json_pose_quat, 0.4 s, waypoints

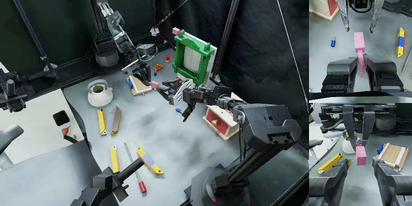R 37 -43 205, -39 87 -28, 92 36 -17, 37. L 10 13 193, 16 -70 -69, -91 -38 17, 7. Camera -311 -529 794, 35 55 -76, 84 -55 -1
{"right": {"position": [0.037, -0.043, 0.205], "rotation": [0.529, -0.491, -0.633, -0.280], "gripper": 0.037}, "left": {"position": [0.010, 0.013, 0.193], "rotation": [0.279, 0.783, -0.482, 0.275], "gripper": 0.007}}

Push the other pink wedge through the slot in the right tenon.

{"right": {"position": [0.029, -0.018, 0.201], "rotation": [0.530, -0.488, -0.634, -0.281], "gripper": 0.038}, "left": {"gripper": 0.000}}
